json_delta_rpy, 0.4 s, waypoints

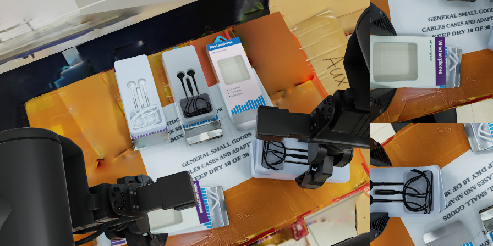R 267 -213 47, 0 1 -100, 92 -39 -1, 72. L 245 84 35, -1 -31 -95, -100 5 -1, 80. Camera 164 54 698, 34 -10 -94, -28 -96 0

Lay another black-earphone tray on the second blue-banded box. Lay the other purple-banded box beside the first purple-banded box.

{"right": {"position": {"x": 0.3, "y": -0.6, "z": 12.1}, "grip": 0.29}, "left": {"position": {"x": 3.8, "y": 2.0, "z": 12.4}, "rotation": {"roll": 0.1, "pitch": 0.0, "yaw": 0.4}, "grip": 0.37}}
